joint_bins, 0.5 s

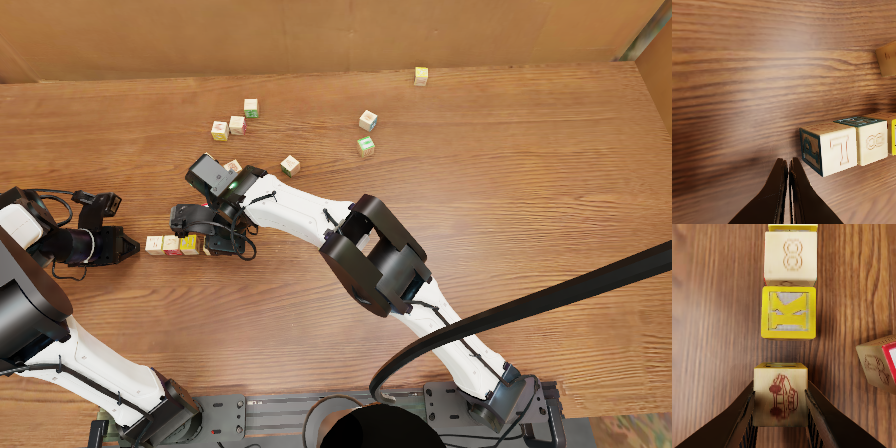R joints 51 143 116 -42 -18 -36, 315 221 22, -3 47 -88, 100 1 -3, 29. L joints 37 110 64 -42 29 40, 314 380 32, 31 -39 -87, -12 -92 37, 0. Camera -16 5 815, 42 -3 -91, -5 -100 1

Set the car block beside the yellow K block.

128 130 128 129 127 128 0 128 130 126 131 128 127 0
